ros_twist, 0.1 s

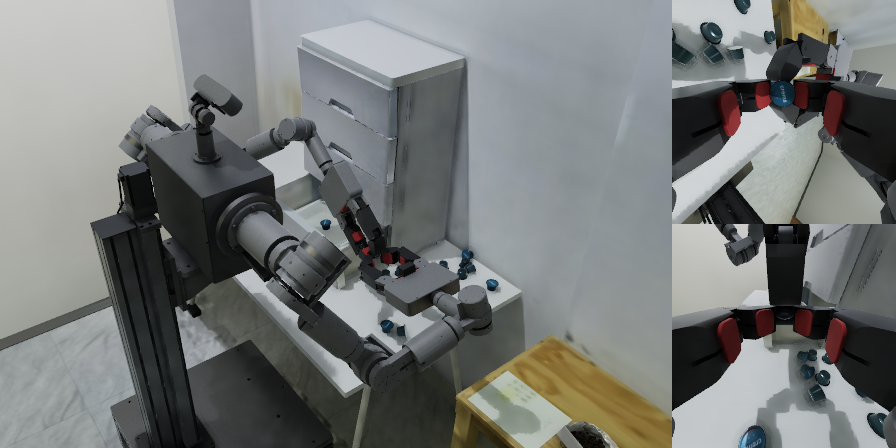R 420 -128 174, 8 98 -20, 100 -7 6, 3. L 423 -139 186, -1 -81 -59, -15 -58 80, 17. Camera -550 -1267 1316, 49 67 -56, 81 -59 0

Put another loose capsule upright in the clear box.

right_twist: {linear: {x: 0.001, y: 0.001, z: 0.004}, angular: {x: 0.00, y: 0.00, z: 0.00}}
right_gripper: {position: 0.000}
left_twist: {linear: {x: 0.000, y: 0.000, z: 0.000}, angular: {x: 0.00, y: 0.00, z: 0.00}}
left_gripper: {position: 0.008}
